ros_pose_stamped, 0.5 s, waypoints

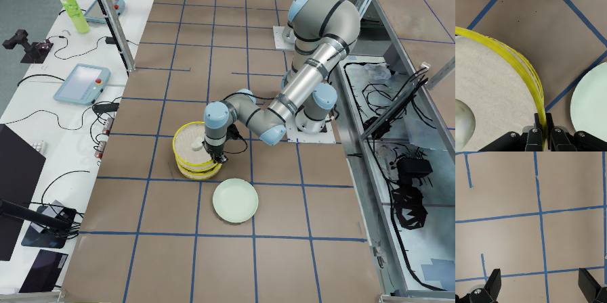R 496 -223 339, 0 0 -100, -9 -100 0, 89. L 492 677 140, 0 0 -100, -70 72 0, 8. Camera 469 1130 1012, -3 -49 -87, -100 -2 5
right_pose: {position: {x: 0.4962, y: -0.2228, z: 0.3387}, orientation: {x: 0.999, y: -0.047, z: 0.002, w: 0.000}}
right_gripper: {position: 0.0894}
left_pose: {position: {x: 0.4915, y: 0.6772, z: 0.1395}, orientation: {x: -0.376, y: 0.927, z: 0.000, w: 0.001}}
left_gripper: {position: 0.0082}

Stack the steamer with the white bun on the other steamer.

left_pose: {position: {x: 0.4906, y: 0.6818, z: 0.1324}, orientation: {x: -0.384, y: 0.923, z: 0.000, w: 0.002}}
left_gripper: {position: 0.0000}
